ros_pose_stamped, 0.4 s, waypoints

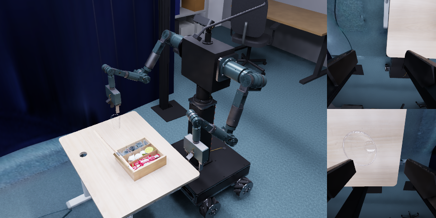R 537 -307 135, 1 3 -100, -3 -100 -3, 80. L 418 434 146, -3 2 -100, 1 -100 -2, 80. Camera 1211 1300 1300, -46 -68 -56, -83 56 0
right_pose: {position: {x: 0.5366, y: -0.3070, z: 0.1353}, orientation: {x: -1.000, y: 0.015, z: -0.003, w: 0.016}}
right_gripper: {position: 0.0800}
left_pose: {position: {x: 0.4177, y: 0.4342, z: 0.1457}, orientation: {x: -1.000, y: -0.007, z: 0.015, w: 0.012}}
left_gripper: {position: 0.0800}

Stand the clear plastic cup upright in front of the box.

right_pose: {position: {x: 0.5593, y: -0.2590, z: 0.1318}, orientation: {x: -1.000, y: 0.003, z: 0.001, w: 0.003}}
left_pose: {position: {x: 0.4177, y: 0.4341, z: 0.1456}, orientation: {x: -1.000, y: -0.007, z: 0.015, w: 0.012}}
